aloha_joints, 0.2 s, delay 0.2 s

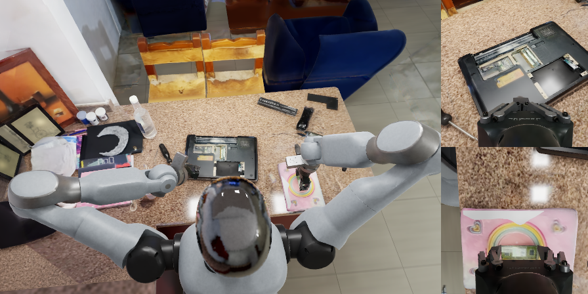R joints -95 -55 27 126 55 -19 -31, 300 -332 34, 0 -4 -100, 100 0 0, 67. L joints 119 31 -65 -138 -117 17 -33, 391 98 82, 49 -37 -79, -60 -80 0, 0. Camera -116 19 1139, 49 -2 -87, -8 -100 -2
[2.077, 0.544, -1.130, -2.408, -2.044, 0.304, -0.569, 0.00, -1.656, -0.961, 0.466, 2.195, 0.968, -0.328, -0.538, 0.65]

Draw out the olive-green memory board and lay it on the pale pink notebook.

[2.077, 0.544, -1.130, -2.408, -2.044, 0.304, -0.569, 0.00, -1.657, -0.960, 0.464, 2.192, 0.966, -0.327, -0.539, 0.82]
